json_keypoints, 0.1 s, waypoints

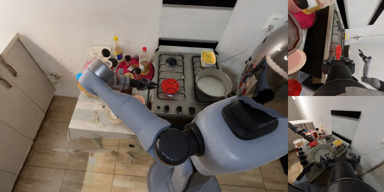R 303 -458 383, 75 31 -59, 39 -92 1, 102. L 459 63 216, -18 -91 -38, -8 -37 92, 28. Camera -106 342 1113, 49 -18 -85, -33 -94 0
{"right": {"points": [213.3, -495.3, 453.2, 279.4, -402.0, 382.2, 326.7, -514.2, 383.1]}, "left": {"points": [480.2, 171.7, 261.4, 457.1, 53.8, 238.1, 460.8, 71.8, 193.4]}}

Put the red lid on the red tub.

{"left": {"points": [480.4, 172.1, 260.7, 458.5, 53.7, 238.8, 461.8, 71.0, 194.3]}}
